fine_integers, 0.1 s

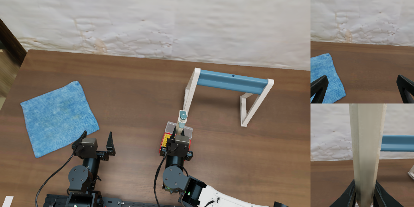R 258 -41 248, 100 -8 -2, -8 -100 0, 23. L 242 253 179, 100 2 -8, 2 -100 6, 96. Camera 21 32 918, 45 2 -89, 8 -100 2
25809,-4148,24838,22063,-922,21553,2333,24163,25278,17901,22880,907,21076,9560

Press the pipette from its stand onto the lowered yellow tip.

26838,-3324,25105,22222,-330,21704,0,24682,24329,18833,22452,170,20946,9096
